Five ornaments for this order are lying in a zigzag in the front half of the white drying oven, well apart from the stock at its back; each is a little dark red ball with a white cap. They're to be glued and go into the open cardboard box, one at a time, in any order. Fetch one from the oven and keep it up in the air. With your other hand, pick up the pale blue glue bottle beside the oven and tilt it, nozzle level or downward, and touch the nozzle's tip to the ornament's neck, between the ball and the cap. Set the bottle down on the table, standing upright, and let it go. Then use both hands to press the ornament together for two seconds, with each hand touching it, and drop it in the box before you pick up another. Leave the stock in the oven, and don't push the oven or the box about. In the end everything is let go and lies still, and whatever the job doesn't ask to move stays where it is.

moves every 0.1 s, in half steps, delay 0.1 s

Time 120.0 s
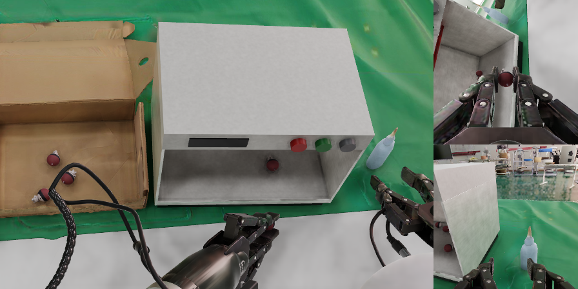C556 R597702373467544584594505534054e633624243 L548691346560544567489422561019e449621248

R450492466495484508490
R439492463495480508485
R441494464495480508490
R444492470495482508486
R444492474495484508490
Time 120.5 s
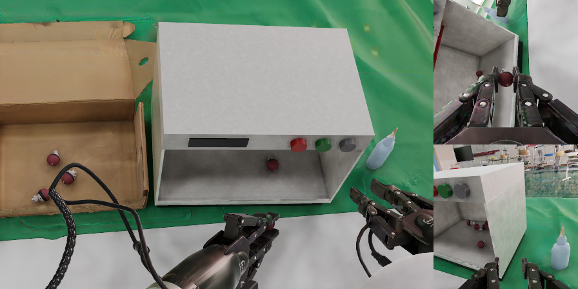C556 R583700365452544576587513548035e640620244 L548691346560544567489422561019e449621248

R446492476495484508487
R448492476495484508491
R451492478496484506489
R451494478496484506493
R453494481496486504491
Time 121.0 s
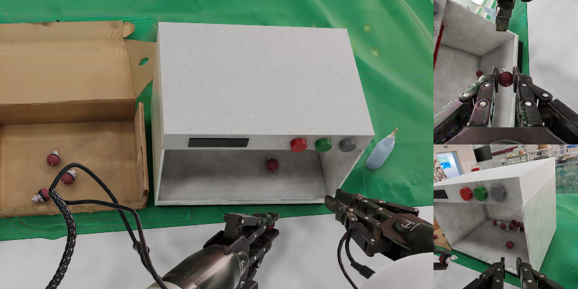C556 R570698359439543566578521559018e644618249 L548691346560544567489422561019e449621248

R457496481496486504494
R461496481496488504494
R463496483496490504500
R465498483496490502500
R465496487498490502500
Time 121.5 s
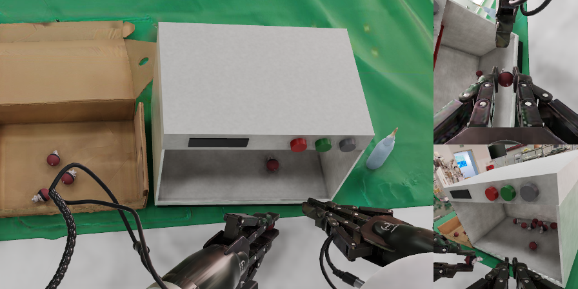C556 R561697355431543558571526565006e646618254 L548691346560544567489422561019e449621248

R469498490498492502495e493506510
R471500490498494502495
R470498494498496502500
R472500494498496502500
R482500495
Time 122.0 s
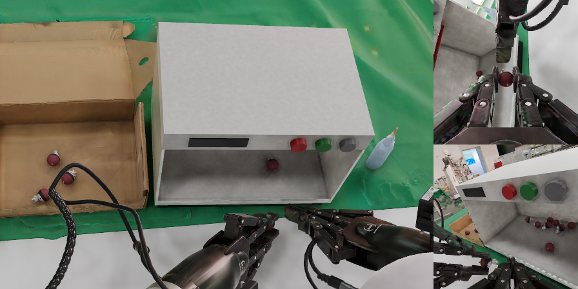C556 R552696352427544552566529569000e645618257 L548691346560544567489422561019e449621248

R486500497
R486502495500498500500
R484500497
R488500495
R491498491
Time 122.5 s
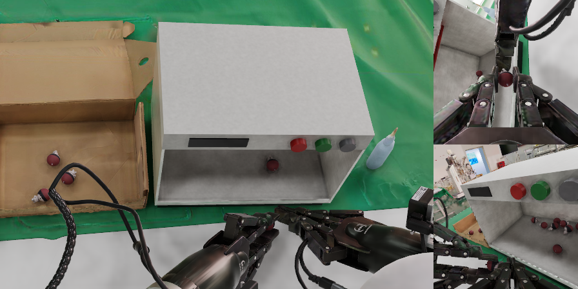C556 R549696351426543551565529570000e645619258 L548691346560544567489422561019e449621248

R491498491
R493500489
R495502492
R495502492
R497502492
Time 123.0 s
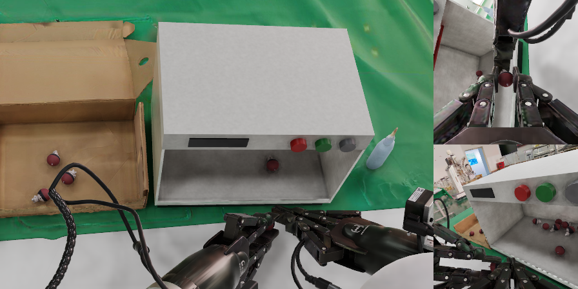C556 R548695350426543552566529570000e645619257 L548691346560544567489422561019e449621248

R497502492
R497502492
R494500494
R496500494
R496500494
R496500496
R496500496
R496500496
R496500496
R496500496
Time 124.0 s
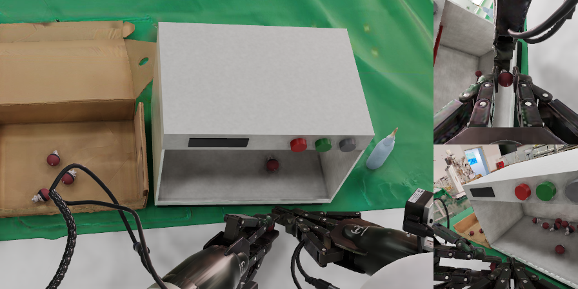C556 R548696350426544552566529570000e645619257 L549692345560544566489422562019e449621248

R496500496
R496500496
R496500496
R496500496
R496500496
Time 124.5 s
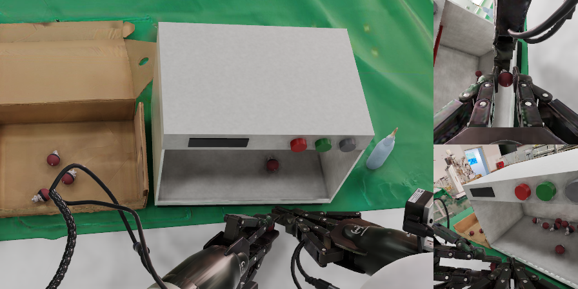C556 R548696350426544552566529570000e645619257 L549692345560544566489422562019e449621248

R496500496
R496500496
R496500496
R496500496
R496500496
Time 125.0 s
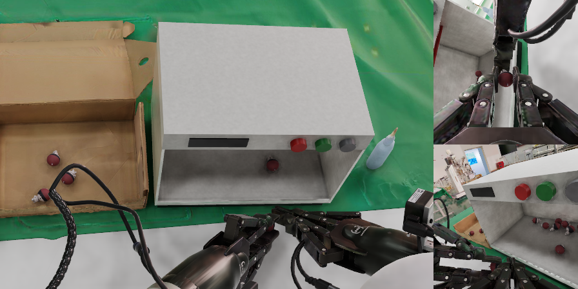C556 R548696350426544552566529570000e645619257 L549692345560544566489422562019e449621248

R496500496
R496500496
R496500496
R496500496
R496500496
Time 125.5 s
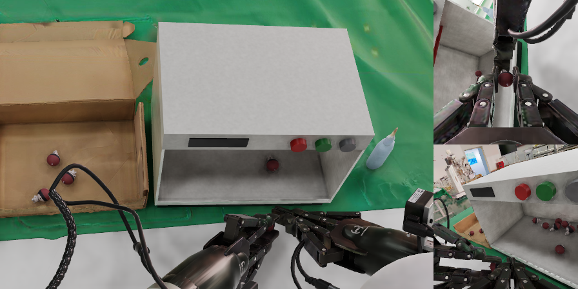C556 R548696350426544552566529570000e645619257 L549692345560544566489422562019e449621248

R496500496
R496500496
R496500496
R502502502
R507506509
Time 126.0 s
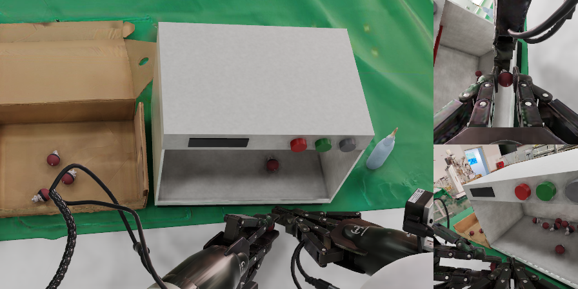C556 R548696350426544552566529570000e645619257 L549692345560544566489422562019e449621247

R513506517 L484498503496492496490
R518508523 L468498504492488493490
R532502522500502500514 L446498500489482491490
R541494517500504500505 L430498499487476491490
R535494513 L450500496490482493490
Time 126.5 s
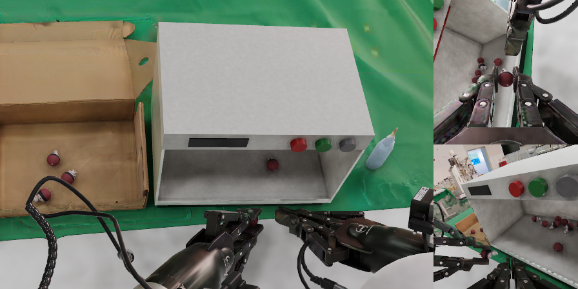C556 R550697351424543550564531571002e644619258 L542691347557544569480426564019e447619246

R537500513502506496500 L454498497491482491490
R545498515504508496506 L438498499487476489490
R543500515504510496507 L444498498488480493490
R549502516504512496512 L446496498491482491490
R559502520504514494510 L438496499489478487490
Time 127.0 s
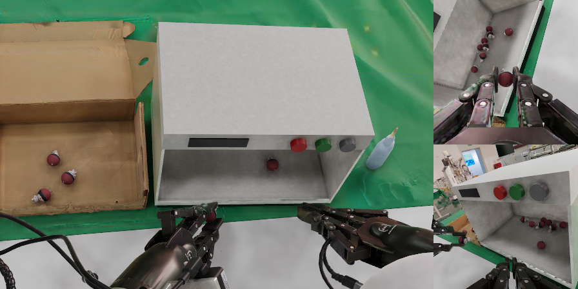C556 R559696353428543554568528568007e646617255 L526690348545548575459436565019e442614241

R551502520504512494507 L444500498491480491490
R551502520504514494511 L446498500491480491490
R563502523504518494509 L438498501489476487490
R549502518504514496506 L450498502493482491490
R549502518504514494510 L452500504493480491490
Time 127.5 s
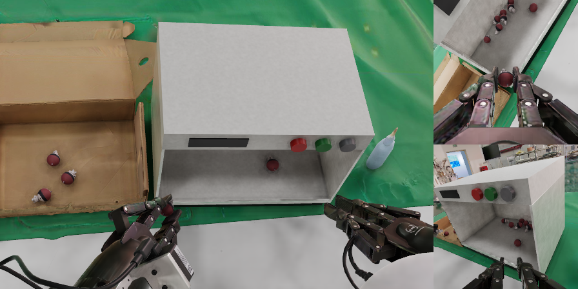C556 R571696356436544563576522562022e646617248 L510689349534550579440446560019e439609238

R561504521504516494509 L439500510489474485490
R547502517502512496506 L455500507493484491490
R547504517502512494510 L457502513495484492490
R559504520505516492508 L445504518493476485490e500498496
R566504523505518492513 L436504529493472487490
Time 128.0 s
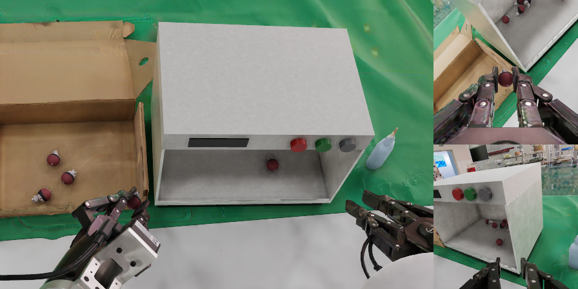C556 R582697359444544570582517555035e644617244 L497689352525553581424458550019e437607238

R565504523505518492509 L440510532491472487490
R560504524505518492512 L453508541493476487490
R558506524502518494508 L461510543495480490490
R556506526502516494511 L472512548497482492490
R556508526503516492508 L476514548497484492490
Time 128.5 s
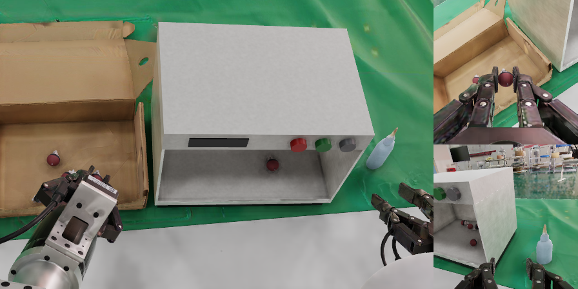C556 R594698363456544578589510544052e641618239 L484692362512556582410471533019e438609243

R550510528503516492510 L481516547499486492490
R546510527503514492507 L479518545498486494490
R540510531502514494508 L485522539496488494490
R537510537502514494505 L485520539498488494490
R525512538502512494500 L487522535498490494490
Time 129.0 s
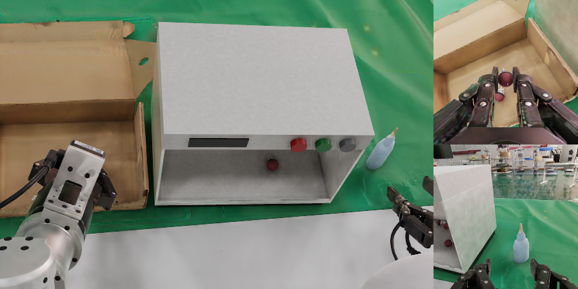C556 R603700368467544583594505535064e637621239 L479696372506558581405477523019e441614250

R519514538502510494500 L490526529498492494490
R509514535500508496500 L492526527498494498490
R508512533500506498500 L494530522498494498490
R502510530502504498500 L497528518
R502512528500506498500 L497528514500496498490
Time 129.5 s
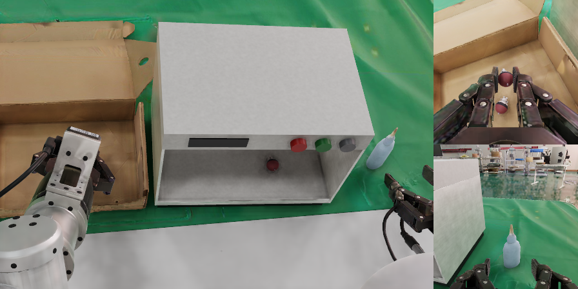C556 R605704376474544586596501529067e632625244 L476703380502559581403482516019e447619255

R505506518 L497516508
R507504517 L500514506
R507508517 L497516508500498500490
R507506517500504498500e483510509 L500514506
R505506514e481510507 L502512504
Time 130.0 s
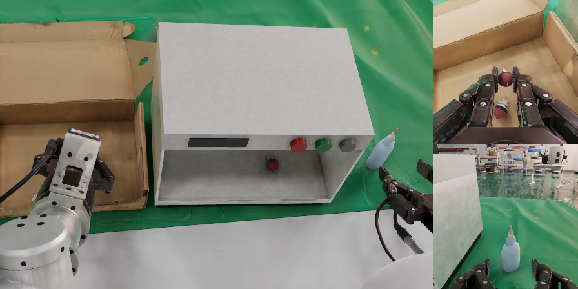C556 R604706380475545586596500527067e629627247 L476708382501558581402482513019e451623257

R507502515 L500512506498500498490
R509502515 L498512506
R507504515502504498500 L498510506
R507506517 L500512504500498500490
R507504513 L502508504e514510499
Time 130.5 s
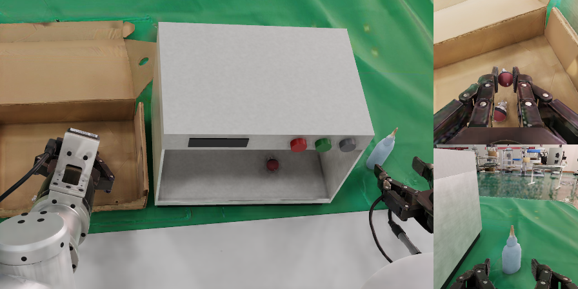C556 R603707382476544586596500526067e626629248 L476710384501559581402483513019e452624258

R511500509 L502506500500500500526
R510500505 L498506496500500500526
R510500505 L500504496500500500521
R510500505 L502504496498500500507
R508500505 L500504498
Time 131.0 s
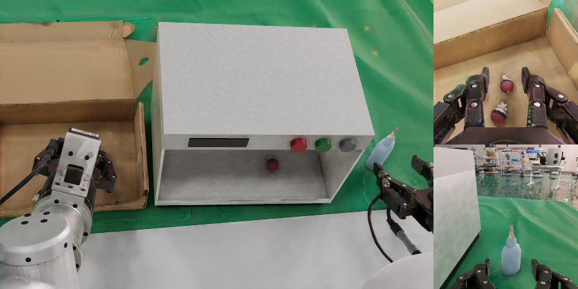C556 R603707383477544587597500526067e625630249 L476711384500559581402484512042e454625258

R506500502
hold
hold
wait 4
L501486484502500498500
L502474468
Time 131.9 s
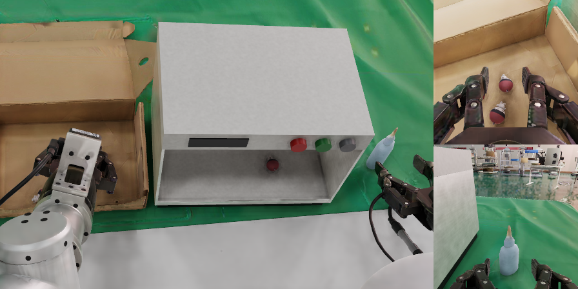C556 R604707383478544587597499525067e625630249 L476711384500559581402484512043e453624257

L506458446502504498500
L513442433502506496500
L517450429502504496500
L525462434502504496500
L524476444502502496500
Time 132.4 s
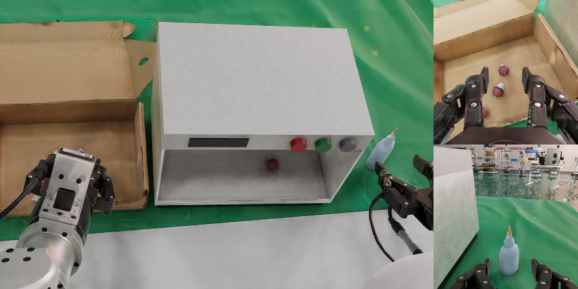C556 R604707383478544587597499525067e625630249 L477700372503557582402485514043e446618247

L524484444502502496500
L533490438
L530496448
L545500459500502494500
L559500464502504494500
